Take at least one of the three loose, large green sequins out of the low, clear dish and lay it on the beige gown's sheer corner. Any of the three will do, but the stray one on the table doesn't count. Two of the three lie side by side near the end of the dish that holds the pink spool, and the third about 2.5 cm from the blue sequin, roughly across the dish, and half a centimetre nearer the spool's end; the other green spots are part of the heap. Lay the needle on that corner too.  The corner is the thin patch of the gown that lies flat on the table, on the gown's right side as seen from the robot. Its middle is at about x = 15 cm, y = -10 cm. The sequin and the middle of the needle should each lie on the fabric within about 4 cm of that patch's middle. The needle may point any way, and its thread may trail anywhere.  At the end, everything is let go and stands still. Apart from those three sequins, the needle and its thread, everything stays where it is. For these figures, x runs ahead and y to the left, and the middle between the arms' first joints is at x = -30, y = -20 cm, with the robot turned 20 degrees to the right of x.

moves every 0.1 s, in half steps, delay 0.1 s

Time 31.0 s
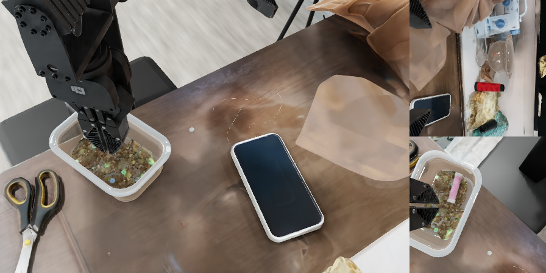C555 R470621332499600502596501472007e421501294 L539599368536530412408499462108e479543493

R607476512510534482495
R606490516513540482495
R607494517513540482495e522580496
R605500520513540482495e527588500
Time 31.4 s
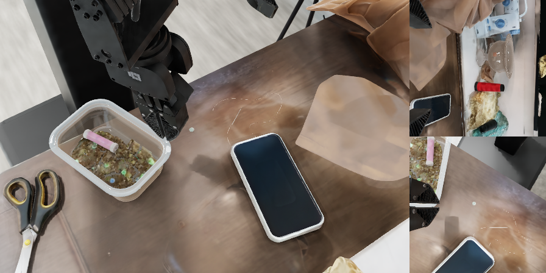C555 R491616334511599507586494450007e427508294 L539599368536530412408499462108e479543493

R604504525516542482495
R603506522516540482495
R603508519515540484495
R600512519515540484495
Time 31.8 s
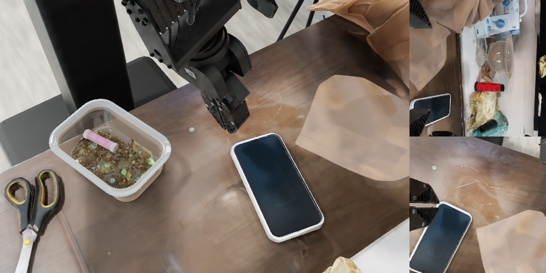C555 R512617337526596510566490426007e432524296 L539599368536530412408499462108e479543493

R602514521516540482495
R599520521517542483495
R598522519516542485495
R596526521515540484495e533582548
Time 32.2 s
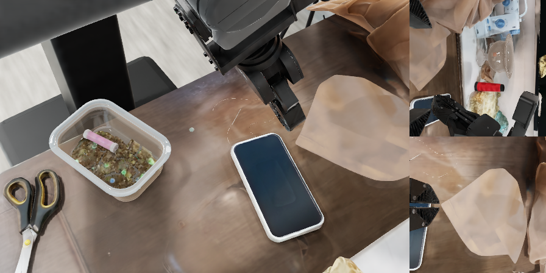C555 R533620339541591509539491409007e439539301 L539599368536530412408499462108e479543493

R596528521515540484495e530580553
R585534522516538485495
R576534519515534486495
R559534515509522492495
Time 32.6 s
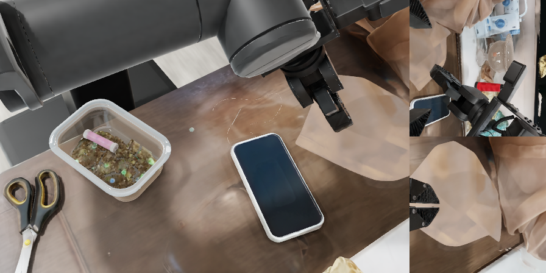C555 R551626342554584504512497401007e445552310 L539599368536530412408499462108e479543493

R545532513505510497495
R530522505
R516516503
R509506502
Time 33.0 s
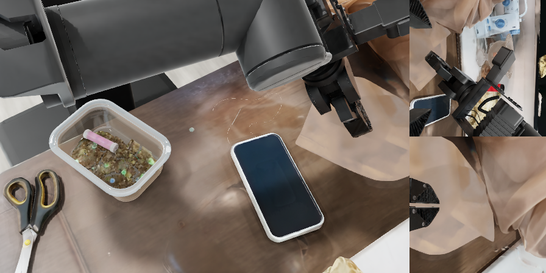C555 R559631344556583502504500400007e450556316 L539599368536530412408499462108e479543493

R504502501
hold
hold
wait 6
R500498500500500500527 L500500500500500500460
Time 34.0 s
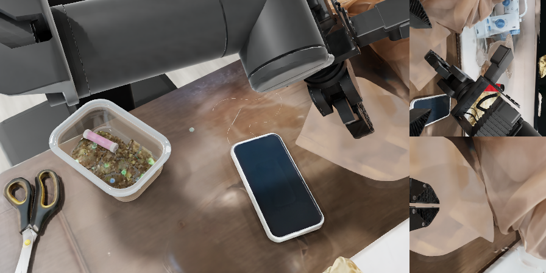C555 R560632344556583502504500400007e450556317 L539599368536530412408499462108e479543493

R500498500500500500527 L500500500500500500460
R493484499500502500522 L500500500500500500460e545492518
R487468497500502500508 L500500500500500500460e562490523
R459446480500504500500 L493502499500504500460
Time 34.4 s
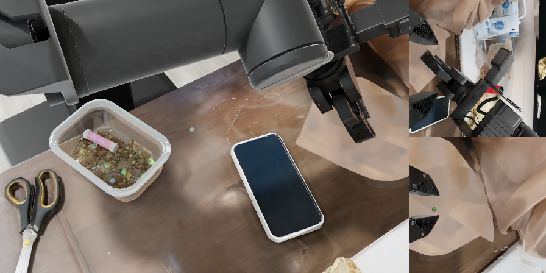C555 R559630344556583502504500400031e449556316 L539599368537529412408499461066e483543494

R432428462499508499500 L499502501500500500460
R415430449499508499500 L504506496507502501471e553498512
R405438448501508499500 L503512487514506499485e572502515
R399450443500510500500 L498514469524516497494
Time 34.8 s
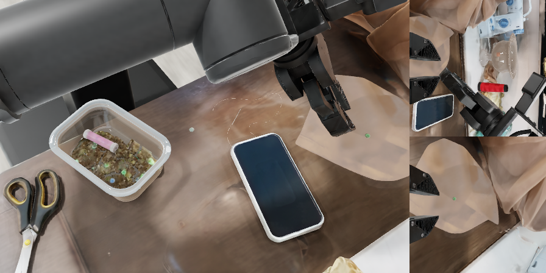C555 R545617337556583499499500400032e436555308 L539601368535533412407499463023e489543496

R396456443499510499500 L502520459531520498500
R393462443499508499500 L500512452532522494500
R390466440500508500500 L498514451534524492500
R390470437500510500500e383486490 L493512451532524494500
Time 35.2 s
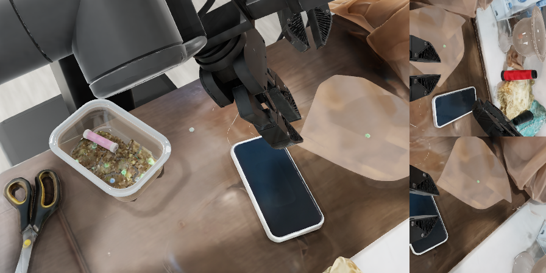C555 R524609326556583496492500400032e415552300 L537609362523555420403506477020e504553492

R391472439500510500500e382484500 L494508449531524492500
R389476445501508501500 L484510454531524492500e611610368
R387478440499508501500 L483508456531524490500e598600341
R386480439497510500500 L478510467533526489500
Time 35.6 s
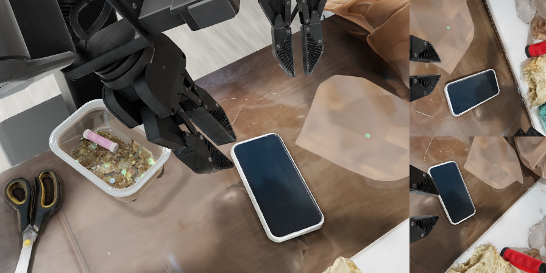C555 R502603314556583493486501401032e391546300 L532615356510575435401509495020e523574473

R387484438497510500500 L480510471532524491500
R396488446499510501500 L477524499546526490500e689446352
R408492450499510501500 L476528509555530490500e696418332
R436496467 L481530521564530487500e681402319
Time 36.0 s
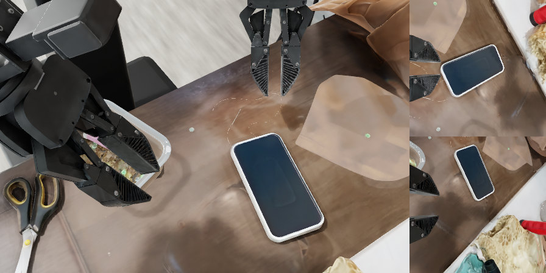C555 R481600302556582489480500402032e368535306 L521617349501582443401509511020e541578450

R455500479 L495538536571530483500e653396315
R478500494 L508546545572528479500e615396321
R491502498 L520548541567526476500e579400335
L523544531552520477500e543420367
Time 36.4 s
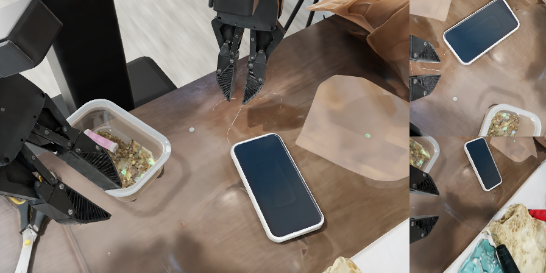C555 R473600298555583488478500402032e360529310 L510622353492596474406501534020e560568423

L518536519537516482500e514446400
L519526512523508489500
L522518509514502491500
L523510507507498493500
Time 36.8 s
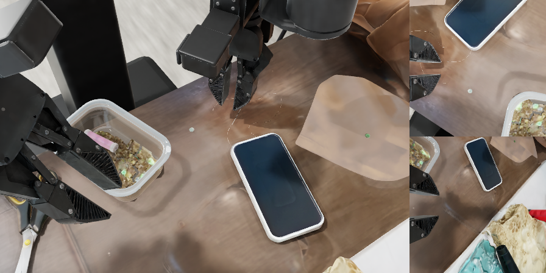C555 R473600298555583488478500402032e360529310 L508628355497600498411498545020e564558403

L524504506502496494500e513482501
L527504505502496494500e514482505
L530502505501496493500
L526504507501494496500
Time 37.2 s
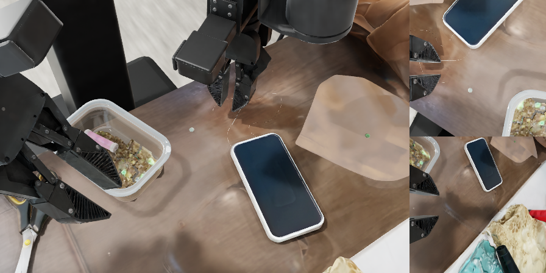C555 R473600299555583488478500402032e360529310 L508629355498600500411498546020e564556400

L526504507501494496500
L516504506
L510502504
L506500502
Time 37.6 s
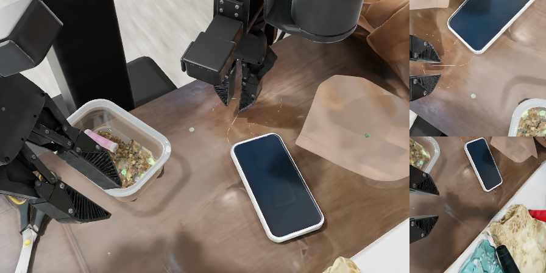C555 R473600299555583488478500402032e360529310 L511629356499600500411500545020e565556402

hold
hold
hold
L503506500
L504512498
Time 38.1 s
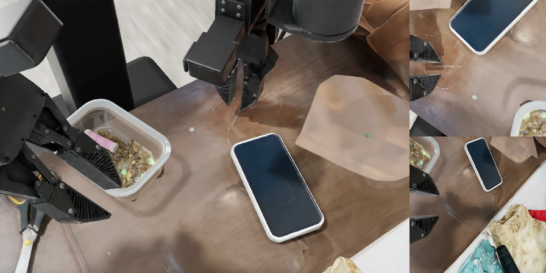C555 R473600299555583488478500402032e360529310 L511629356500600500410500544020e565556402

L501510501
L500510500e509478490
L501514499e512472487
L508508497
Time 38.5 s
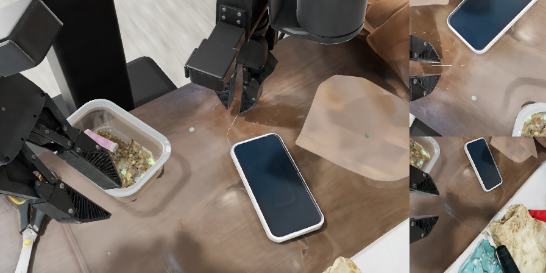C555 R473600299555583488478500402032e360529310 L511632356499600500410499544020e565555402

L503508500
L500512500
L499512501e508478488
L497508500e510472485
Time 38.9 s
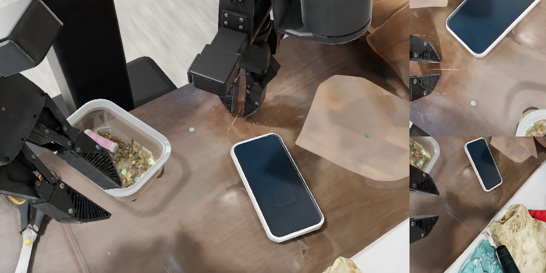C555 R473600299555583488478500402032e360529310 L512634356500600500410500544020e566553401

L505502497
L503506500
L499506501
L499506501e502490494
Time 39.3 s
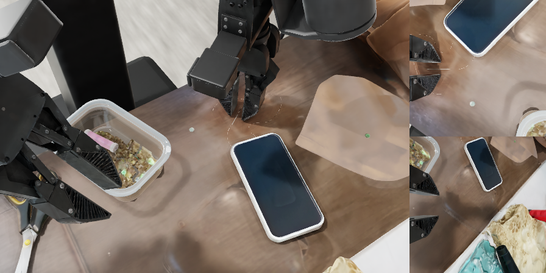C555 R473600299555583488478500402032e360529310 L512635356500600500410500544020e567550399

L499508501e502488491
L500500500
hold
hold
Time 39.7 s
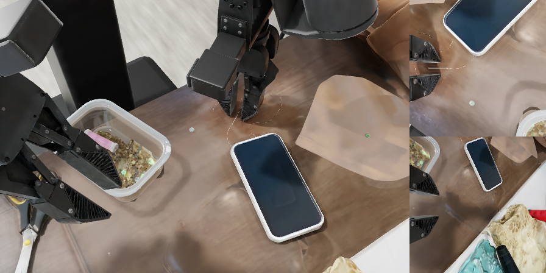C555 R473600299555583488478500402032e360529310 L512635356500600500410500544020e568549399

hold
hold
L500504500500500500494
L500506500500500500494
L499506499500500500490
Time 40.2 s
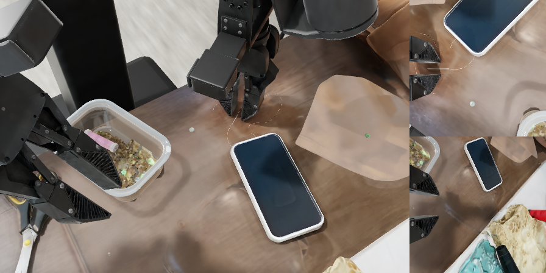C555 R473600299555583488478500402032e360529310 L512635356500600500410500544017e568548399

L497506500501500501491
L497504503501500501492
L495504506501500501494
L495502506501500501495
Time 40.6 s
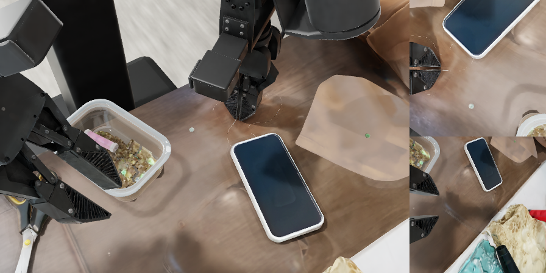C555 R473600299555583488478500402032e360529310 L513635355500600499410501544004e568548398

L495502506
L495502506
L495502506
L495502506
L496502504
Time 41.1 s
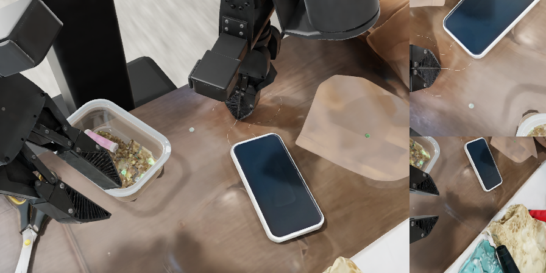C555 R473600299555583488478500402032e360529310 L513635355500600499410500544001e568548399

L496502504
L496502504
L497496503
L500490503
L504490504
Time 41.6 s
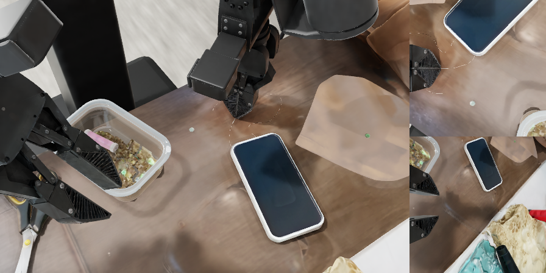C555 R473600299555583488478500402032e360529310 L512635356499600501410499544001e568548399

L507490507
L505494518
L504498525
L503500530
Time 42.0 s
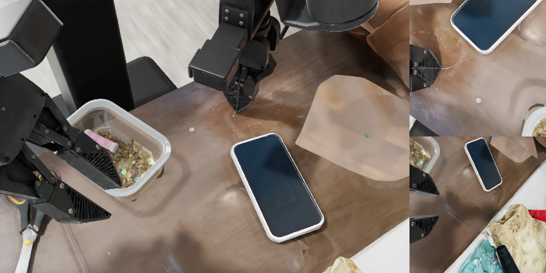C555 R473600299555583488478500402032e360529310 L512633359499600500410499544001e569548401

L503500527
L502498513e508490509
Le504488501
L504498496
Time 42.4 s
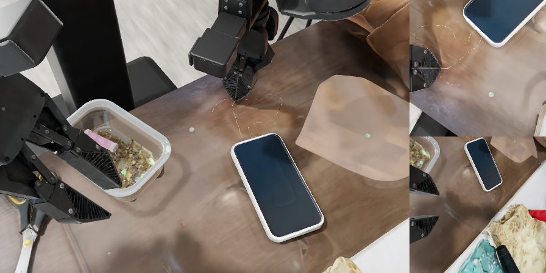C555 R473600299555583488478500402032e360529310 L512634364499600501410499544001e570547404

L503498497
L503498497
L503498497
L503498497
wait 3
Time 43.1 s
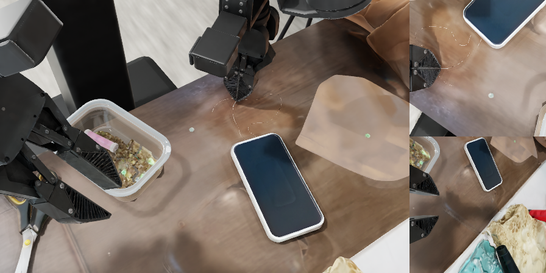C555 R473600299555583488478500402032e360529310 L513634363500600500410500544001e571546404

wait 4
L503500508
L508500515
L516500530
L520500544
L526498547
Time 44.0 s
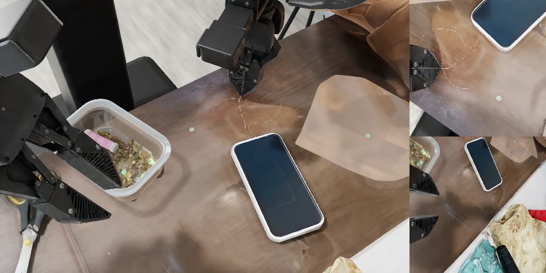C555 R473600299555583488478500402032e360529310 L516633367500600499410500544001e572546409

L527498545
L523498531
L516500522
L506500511
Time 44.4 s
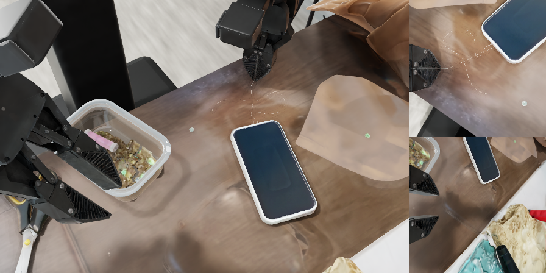C555 R473600299555583488478500402032e360529310 L521633374500600500410500544001e575544417

L501500508
L498500506
L498502506
L498502506
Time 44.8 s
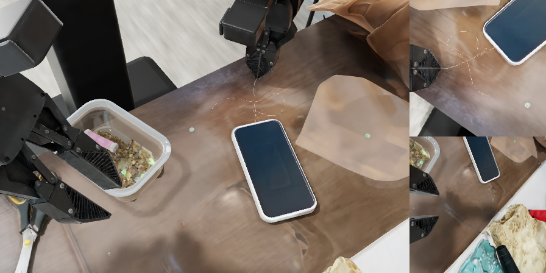C555 R473600299555583488478500402032e360529310 L522633374500600499410500544001e575543418

L499502504
hold
hold
hold
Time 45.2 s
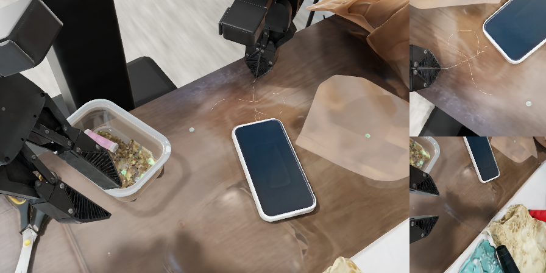C555 R473600299555583488478500402032e360529310 L521633375500600500410500544001e575543419

hold
hold
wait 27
R512500505503508503540
R525502511507516507540
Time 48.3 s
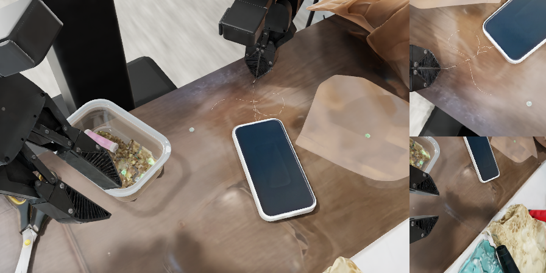C555 R473600299554583487477500403037e362530309 L521633375500600500410500544001e575544419

R550506522512526511540
R567512530515536513538
R576520541518536513526
R573526541518538516515
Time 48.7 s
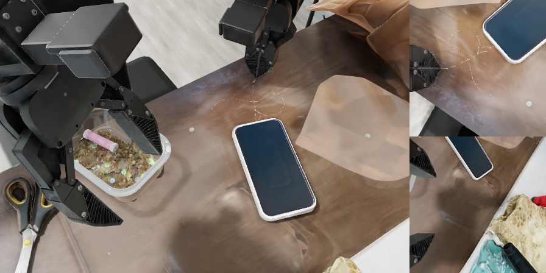C555 R483602303543589483455505411088e377541303 L521633375500600500410500544001e575544419

R569530542518538516505
R568530544518538516500
R564534543519538517500
R565536544518538516500e604522503
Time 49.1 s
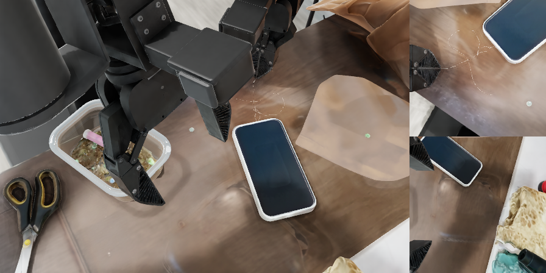C555 R496607310527595484430508429097e400552301 L521633375500600500410500544001e575544419

R562540541518540516500e602494497
R559540539517538517500
R556544533515538519500
R556546536515540519500e597490517
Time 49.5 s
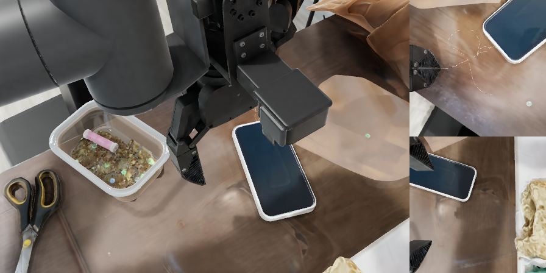C555 R509616319512599492412507454097e420554302 L521633375500600500410500544001e575544419

R552550532512536516500e589494523
R551552529511530512500
R541554526506516508500
R533552523
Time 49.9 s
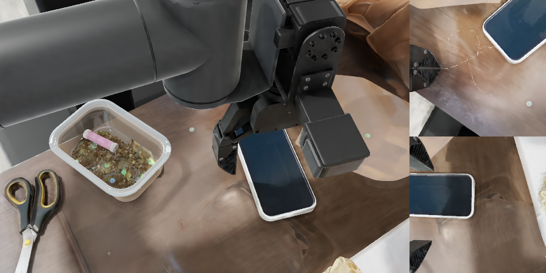C555 R519626325501600500403500477097e436554307 L521633375500600500410500544001e575544419

R519538514e530484505
R509526508e521472494
R504508493
R501502496
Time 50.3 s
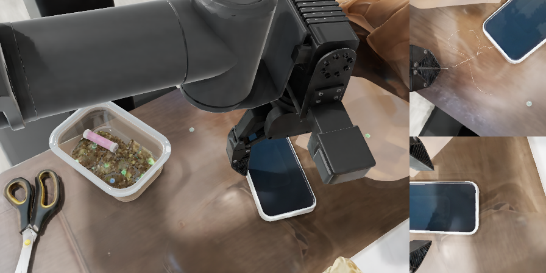C555 R523633329500600500403500477097e442553309 L521633375500600500410500544001e575544419

hold
hold
R503508500500498500500
R504518501500494500500
R501522501
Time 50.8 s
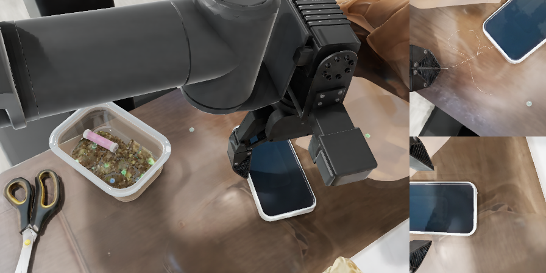C555 R523634328500600500403500476097e443552309 L521633375500600500410500544001e575544419

R499522501e508486497
R499516501e508480494
R500506494
R500502497
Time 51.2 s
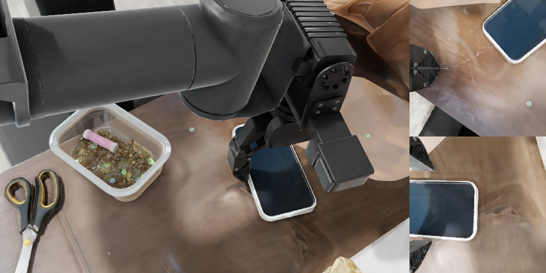C555 R523638329500600500403500475097e445551309 L521633375500600500410500544001e575544419

hold
hold
hold
R500500500500500500470
R500500500500500500470
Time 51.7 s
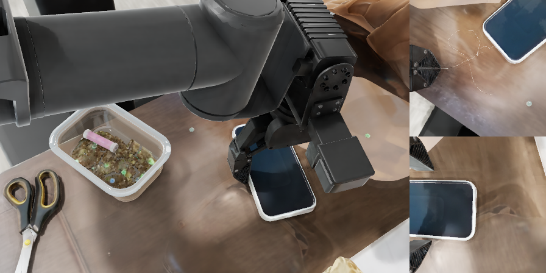C555 R523638328499600500403499475095e445550309 L521633375500600500410500544001e575544419

R500500500500500500475
R500502500500500500488
R500500500500500500488
R500500500500500500488
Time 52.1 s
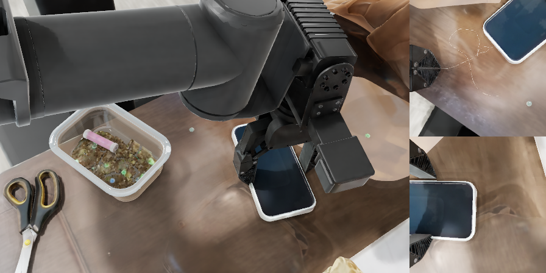C555 R523638328499600500403499475081e445550309 L521633375500600500410500544001e575544419

hold
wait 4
R500496500
R500492500
R500486497
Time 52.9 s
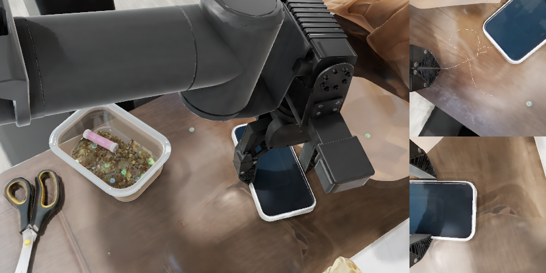C555 R523638329499600500403499475081e445550309 L521633375500600500410500544001e575544419

R501482493
R502486491
R501492496e501486493
R500496497e501488496
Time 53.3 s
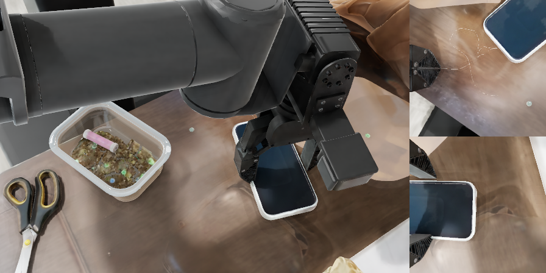C555 R523636328499600500403499475081e445549309 L521633375500600500410500544001e575544419

R501496496
R501498496
R500498497
R501498499
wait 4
R501500490500496500490
R502500483500494500490
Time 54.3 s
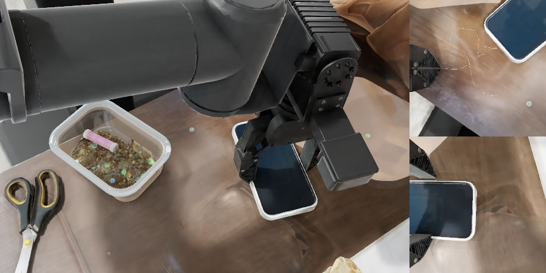C555 R523635328500600500403500474081e445548308 L521633375500600500410500544001e575544419

R503502473500492500490
R501506472500490500490
R498508475500494500490
R497510482500496500490
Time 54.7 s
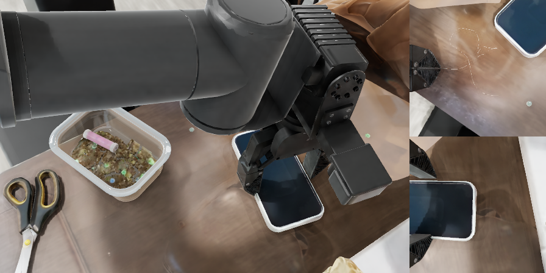C555 R524636323500600500405500468081e445547307 L521633375500600500410500544001e575544419

R498510490
R498508496
R499506499
R499506501
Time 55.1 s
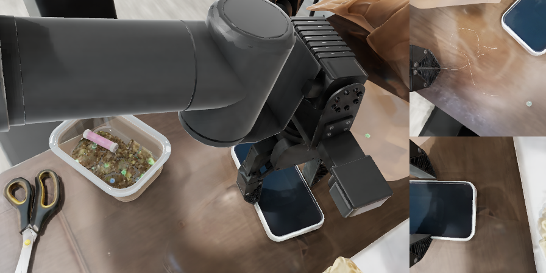C555 R524637321500600500406500467081e445546307 L521633375500600500410500544001e575544419

R499506501
R500504503
R500504503
R500502503
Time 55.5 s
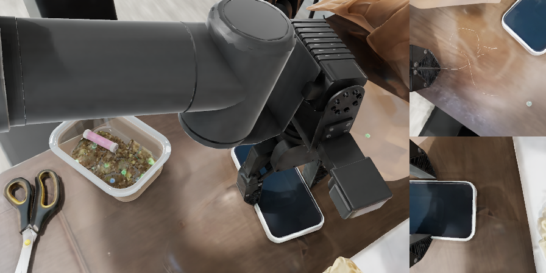C555 R524638321500600500406500467081e445547307 L521633375500600500410500544001e575544419

R499502501
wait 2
R499502501500500500518
R499502501500500500518
R499480501500500500515
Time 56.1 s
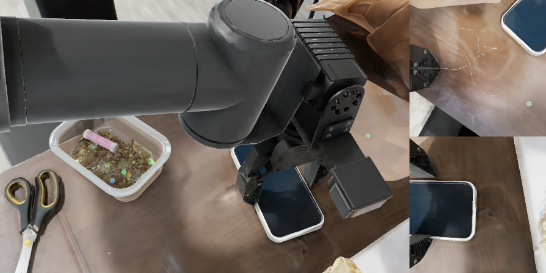C555 R524638321500600500406500467087e445546307 L521633375500600500410500544001e575544419

R499456499500500500506
R473424482
R447406466
R423412451 L507488495
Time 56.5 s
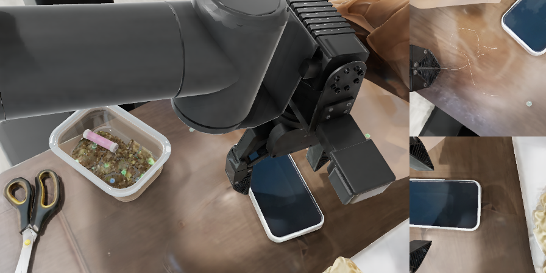C555 R520628320500600500406500466098e440543303 L521633375500600500410500544001e575543418

R412424446 L516478490e508472497
R401438442 L545466470e513458498
R400446441 L568458459
R407456445 L585464447
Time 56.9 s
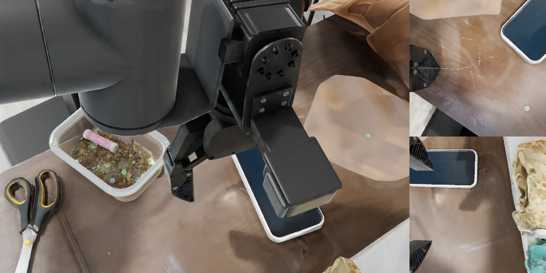C555 R502614310500600500406500466098e421535295 L526628373499600501411498545001e576539418

R415464449 L589474442
R440478465 L590488441
R462486477 L587498441e502482489
R484494491e489478498 L576512447e502482486
